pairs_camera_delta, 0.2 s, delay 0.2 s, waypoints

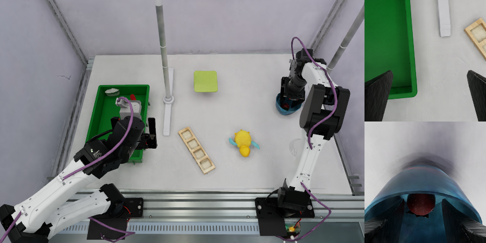R 457 -79 1067, 7 34 94, 98 16 -14, 43. L -139 40 838, 14 -42 89, 99 3 -15, 85. Camera 941, -4 -50 -87

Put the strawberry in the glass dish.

R: position x=-2 y=+6 z=+5 rotation rx=-0.1 ry=+0.4 rz=+1.2 grip=-9 | L: position x=+0 y=+0 z=+0
